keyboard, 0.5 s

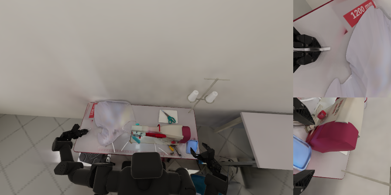R 445 1121 160, -27 59 76, 94 1 33, 108. L -598 1309 311, 39 82 41, 73 0 -68, 9. Camera 1325, 2 88 48, 100 -2 0

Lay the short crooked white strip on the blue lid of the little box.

L> d1 r49 s1 x9
